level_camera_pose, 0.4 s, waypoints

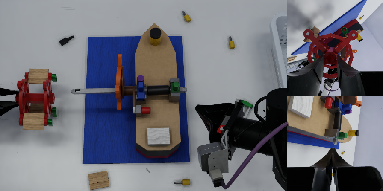R 123 710 249, -85 40 35, -17 -83 54, 0. L -281 766 298, 62 66 43, 6 -59 81, 22. Camera 860, 1 93 37, 100 -1 0
R531678312415540535483417554000 L430692325562566543506441581022

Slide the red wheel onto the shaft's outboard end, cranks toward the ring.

R531678312416540535483418554000 L434689327571552547501432573000
